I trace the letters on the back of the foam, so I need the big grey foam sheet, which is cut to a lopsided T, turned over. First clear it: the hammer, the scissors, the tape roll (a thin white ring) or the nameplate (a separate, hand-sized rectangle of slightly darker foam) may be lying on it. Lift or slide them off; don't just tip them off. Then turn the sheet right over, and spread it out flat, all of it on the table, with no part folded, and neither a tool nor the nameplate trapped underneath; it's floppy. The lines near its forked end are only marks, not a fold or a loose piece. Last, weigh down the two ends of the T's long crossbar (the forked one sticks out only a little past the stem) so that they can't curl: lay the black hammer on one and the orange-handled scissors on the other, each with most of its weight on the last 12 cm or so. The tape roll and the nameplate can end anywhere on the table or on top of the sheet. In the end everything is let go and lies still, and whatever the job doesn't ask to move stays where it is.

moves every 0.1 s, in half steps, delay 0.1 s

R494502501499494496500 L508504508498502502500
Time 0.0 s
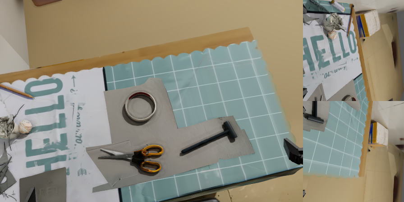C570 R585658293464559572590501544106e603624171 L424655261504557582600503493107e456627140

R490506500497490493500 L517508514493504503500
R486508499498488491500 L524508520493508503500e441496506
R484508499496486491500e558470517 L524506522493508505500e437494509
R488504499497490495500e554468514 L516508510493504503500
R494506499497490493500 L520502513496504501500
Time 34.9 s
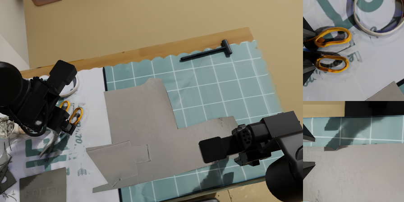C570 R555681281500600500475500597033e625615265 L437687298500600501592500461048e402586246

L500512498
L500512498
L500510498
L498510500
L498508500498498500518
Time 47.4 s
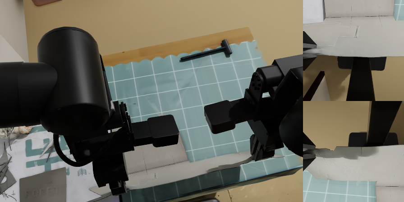C570 R557650274509590457479544587009e623592278 L483650256510590457522456413009e418563259

R500470500492500498492 L500472500492500500491
R500470500492500498492 L500472498490502500491
R500472500493500496492 L500474498492502498491
R500472500493500496492 L500474498492500498491e508472493
R500470500492500498492 L500472498490500498491e510468492
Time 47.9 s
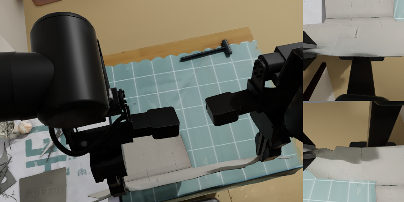C570 R558643273511585449481552583009e622586280 L484642255512585449520448417009e419558258

R500470500490500498492 L500472500492502498491
R502472500492500498492 L500476500492502498491
R502472502493500496492 L500474498492500498491
R500472500491500496492 L500472498490500498491
R500470500492500498492 L500470500490500500491e510474494
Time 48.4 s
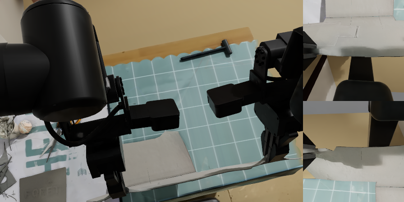C570 R558635271513580441482560578009e621579281 L484635254514580442519440422009e420553256

R502472500492500498492 L500474500492500500491e511472494
R502472502493502496492 L500474500492502498491
R500470502493502496492 L500474498490500498491
R500470502492500498492 L500474498490500498491
R500472502492500498492 L500474500492502498491
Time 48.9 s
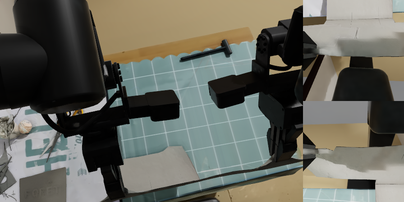C570 R559628270514574434484567572009e620571281 L485628253515574435517433428009e421550255

R500472502493500496492 L500474500492500498491e510478494
R502470500491500496492 L500472500490500498491e510478494
R502470502491500496492 L500470500490500498491
R502474502493500496492 L500474500490502498491
R499472504493500496492 L500476500490502498491
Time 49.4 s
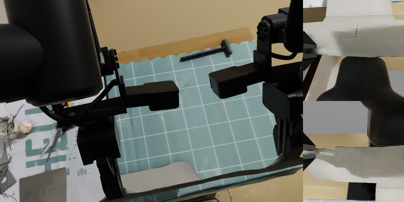C570 R559621270516567428485574565009e618562281 L485621253517568428515426434009e422546254

R499470504492500498492 L500474502490500498491
R501470506492500498492 L502472502490500498491
R501472504493500496492 L502474502492500498491
R499482516495502497492 L499484512492500498491
R496490528495502497492 L495492523494500499491
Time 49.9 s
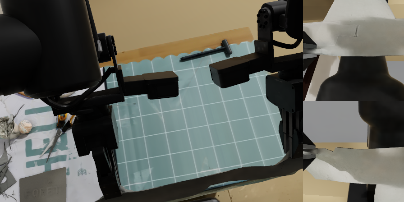C570 R559614270517560422487580559009e614552280 L485614253518561423514420441009e423545254

R495492532495500497492e463454500 L494494525494500501491
R497494522 L498496518494500501491
R497502524 L498504518
R494508525 L495512521
R494510527e468478505 L494514525
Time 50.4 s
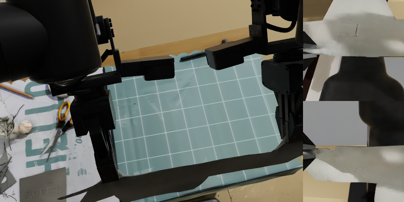C570 R558613276518558420487582556009e608546280 L483613259518558420514418444009e424546255

R494510525e464472504 L495512523
R496510530 L495512521
R496512528 L495514523
R496514528 L495516523
R496514526e466486507 L495516521e517498508
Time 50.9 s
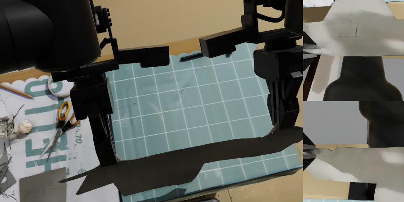C570 R556616283518558420487582556009e602543282 L482616266518558420513418444009e426548258

R495514523e462482506 L495516521e519496508
R496514528 L493514523
R496516528 L493516523
R497516524 L495516521
R497516524e468494507 L495516521500502500491
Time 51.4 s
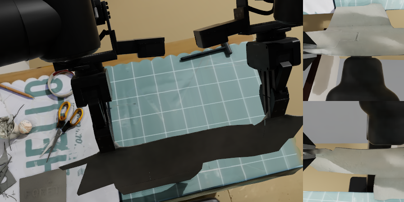C570 R555620289518558420487582556009e596543285 L480620272518558420514418444009e429549260

R494516525502500498492e464490506 L495518521502502500491
R496516528506500499492 L497518522502500500491
R497516524 L498516520502500500491
R497518524504500499492 L496518520504500501491e515500507
R494518525506500499492e474496505 L496518520504500501491e515498507
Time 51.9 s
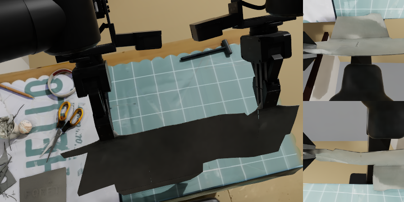C570 R554624294517559421487580558009e591543287 L479624278518560422514420442009e431551262

R494518525508500502492e473494502 L495516523505500503491
R497514524508500500492 L495516521506502501491
R497514524506500499492 L496518520506502501491
R495518523506500501492 L496520520
R495520523508500502492 L498520520504500501491
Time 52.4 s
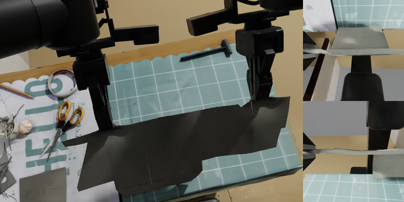C570 R552628300516564425487577562009e586544288 L478628284517564425515423437009e433552264

R495518523506498501492e478500505 L498520518504500501491
R493518523506498501492e474500505 L496520518506502501491
R497520522506500499492 L498520518506502501491
R497520522506500499492 L498522518506500501491
R495520521506500499492 L498522518
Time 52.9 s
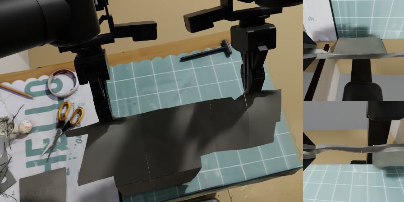C570 R551633305516568428485574566009e583546290 L477633289516569429516427433009e434555266

R495520521508500502492 L496520518504502501491
R495520521508500502492 L497522516504502501491
R495520521506500501492 L496522518506500501491
R493520521506498501492 L497522516
R493520521506498501492 L499522516503502503491
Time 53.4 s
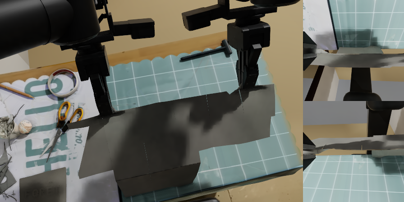C570 R550638310515571432485570570009e581549292 L475638294516572433516431430009e435558267

R493520521508500500492 L498524518505502503491
R495522523508500500492 L498522518506502501491
R493518521506498501492 L497520516
R493520521506498501492 L497522516504500501491
R495520523508500502492 L497524516506500501491
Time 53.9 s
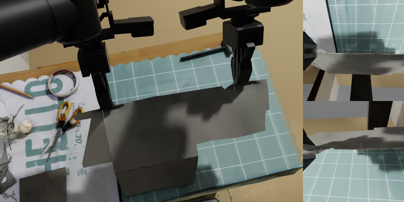C570 R549643315514575435484566573009e580552293 L474643299515576436517435426009e437561269

R495522521508500502492 L496522518506502501491
R495520521506498501492 L499520516e499524506
R493518521506498499492 L498522518504500501491e499526506
R495518523508500500492 L498522518504498501491
R494518525508500502492 L496518520506500501491
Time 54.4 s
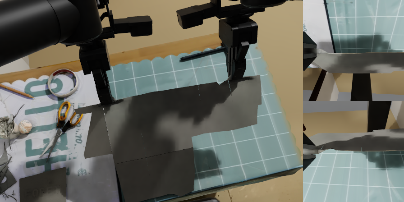C570 R548648321513579440483562577009e578556295 L473648304514579440518439423009e437565270

R495518523506498501492 L498518518
R495516523506498499492 L498518520504502501491
R494516527506500499492 L497518522506500501491
R494514529508500502492 L495516523506500501491
R492514525506498501492 L496514520504502501491
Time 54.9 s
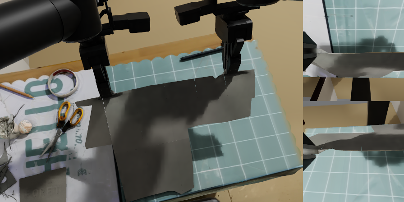C570 R547652327512582444483557580009e576560296 L472652310513582445519443420009e439569272

R492514525506498501492 L498516520503502503491e503524505
R494514525506500499492e499524506 L495516521505500503491e503528505
R496514528508500500492e501524506 L500518520
R493514523506500501492 L495514521504500501491
R494516525506500501492 L498516520506502501491
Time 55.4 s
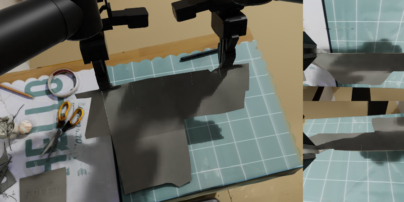C570 R545656333511585448482553583009e575565297 L470656316512585449520447417009e441574273

R494518525508500502492 L498518520506502501491
R494518525508500502492 L498520520504500501491
R495514523506498501492 L498520520504500501491
R493518521506498499492 L496522518506500501491
R493522521508500500492 L497524516506502501491
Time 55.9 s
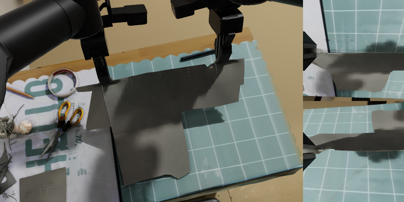C570 R544660338510587453482549585009e573570298 L469660322511588453520452415009e443578274

R493524521508500502492e499528504 L499524516506502501491
R496520520e502528502 L499524514
R497522514504500501492 L499524512503500503491e504530501
R497524514506500501492 L500528510505500503491e502532500
R499526516508500500492 L502530509
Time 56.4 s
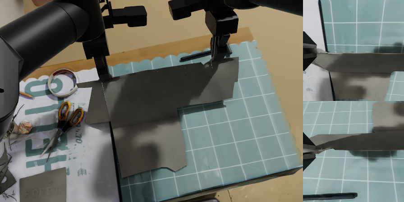C570 R543666343509590457481544588009e571575299 L468665326509591459521458412009e445583274

R497524516508500502492 L498526510504500499491
R495524511 L501526506
R498524510 L501526504
R498524510502498498492e498532500 L502528502
R498522508e502528500 L502526500502502500491
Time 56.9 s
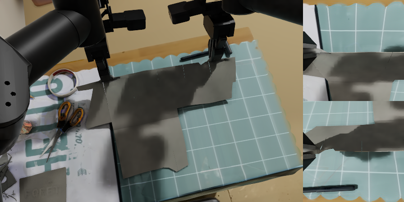C570 R542672345509591461481540589009e570580299 L468672329509592461521460411009e447588274

R497520505502502502492 L500522502
R499516504 L502518498
R499514504 L502518498
R499514504 L502518498e507526497
R497514505 L503518497e505526497
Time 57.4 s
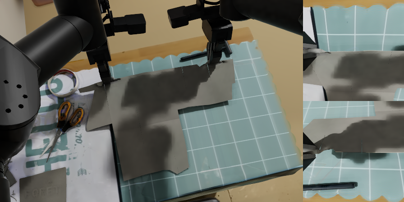C570 R542677346508592461481540590009e570586299 L467676330508592463521462410009e448592274

R501512506 L505516495
R499510504 L503512497
R499508504 L503512497
R499508504 L505512497
R499508504 L505512497
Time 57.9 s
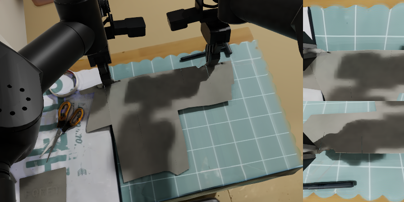C570 R542680346508592461481540590009e568588298 L467679330509592463521462410009e449595274

R499508504e504516499 L505510497
R499508504e504516499 L504510499
R499508504 L502510498
R499508504 L503512497
R499508504 L503512497
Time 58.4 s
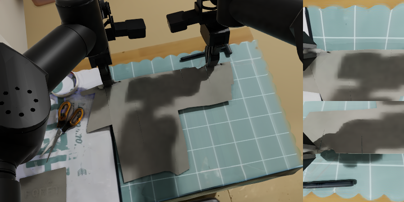C570 R542682346508592461481540590009e568592298 L467681330509592463521462410009e451597274

R500506502 L503510497
R500504502 L505510497
R499506504 L503510497
R499506504 L503508495
R500502502502498498528 L503504495498500502527
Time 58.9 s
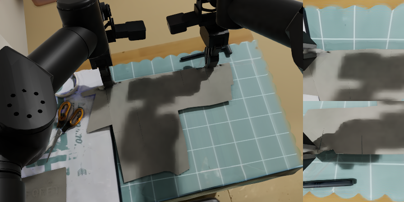C570 R542684346508592461481540590009e567593298 L467683330509592463521462410009e452599274

R499498504502500498528 L503504497498502502527e503512497
R499498504502500500522 L503504497498502500521e500512498
R499498504500500500506 L511502496499498496506
L504500499
hold
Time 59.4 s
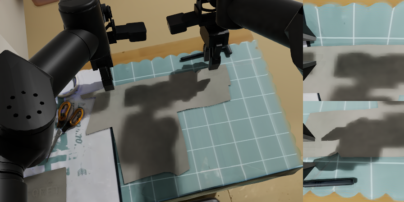C570 R542684347508592461481539590035e567594298 L467684330509592462521461410035e453600273

hold
hold
hold
hold
hold
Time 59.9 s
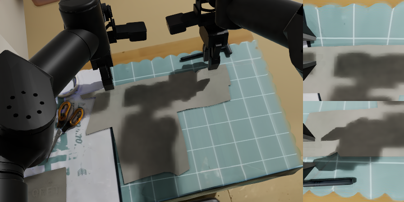C570 R542684347508592462481539590035e567594298 L468684330509592462521461410035e452600273

hold
R502498502504498501500 L492496492502494502500
R505498507506498501500 L485490484505486503500
R508496512508500502500 L481482484507484504500
R505498507 L490486490503492503500
R505496507504500501500 L490492488503492503500
R504496509506498501500 L483494484505486503500
